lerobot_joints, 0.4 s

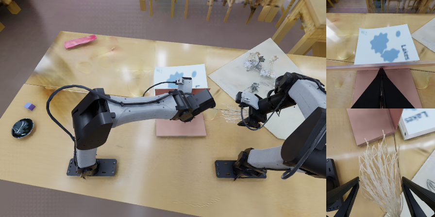R joints -24 82 54 -70 -26 -100, 211 -323 110, 8 45 -89, 96 -27 -5, 91. L joints -67 115 88 -41 -45 -57, 284 -59 132, 75 3 -66, 0 -100 -5, 0. Camera -79 3 730, 46 1 -89, 1 -100 -1
{"right_j1.pos": -24.4, "right_j2.pos": 81.9, "right_j3.pos": 54.2, "right_j4.pos": -69.9, "right_j5.pos": -26.4, "right_j6.pos": -99.9, "right_grip.pos": 93, "left_j1.pos": -67.0, "left_j2.pos": 115.4, "left_j3.pos": 88.0, "left_j4.pos": -40.9, "left_j5.pos": -44.9, "left_j6.pos": -56.5, "left_grip.pos": 0}

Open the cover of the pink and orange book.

{"right_j1.pos": -24.8, "right_j2.pos": 79.1, "right_j3.pos": 53.7, "right_j4.pos": -70.7, "right_j5.pos": -27.9, "right_j6.pos": -101.6, "right_grip.pos": 89, "left_j1.pos": -63.5, "left_j2.pos": 117.1, "left_j3.pos": 89.6, "left_j4.pos": -32.7, "left_j5.pos": -46.0, "left_j6.pos": -49.8, "left_grip.pos": 0}
